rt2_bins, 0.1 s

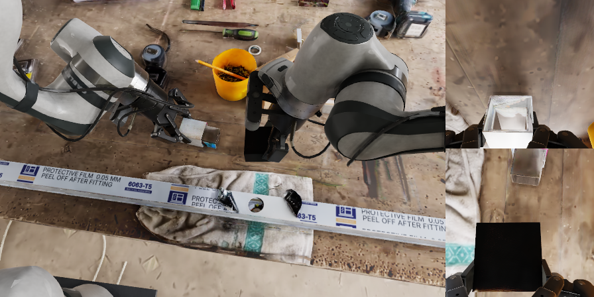R 422 -30 49, -3 24 -97, 100 2 -3, 77. L 449 168 27, -8 -57 -82, 99 -15 1, 52. Camera 77 7 698, 44 9 -89, 12 -99 -5

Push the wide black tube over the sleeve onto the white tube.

0 128 133 128 125 129 124 148 128 128 128 128 128 128 221
